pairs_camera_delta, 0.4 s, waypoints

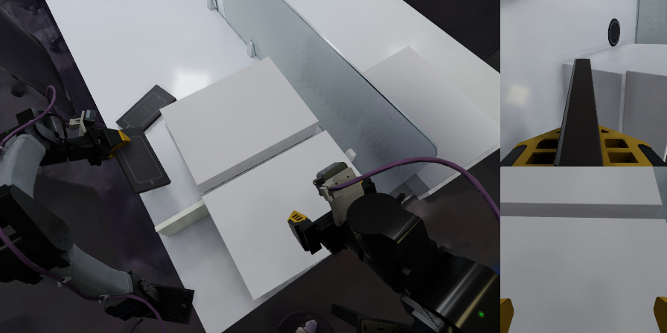R 126 62 492, -34 -35 87, 86 -50 13, 93. L -336 -67 741, 70 -21 68, 50 -54 -68, 10. Camera 778, -7 -37 -93

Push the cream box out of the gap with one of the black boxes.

R: position x=+0 y=+0 z=+0 | L: position x=+2 y=+7 z=+58 rotation rx=-6.8 ry=+0.3 rz=-1.6 grip=-10
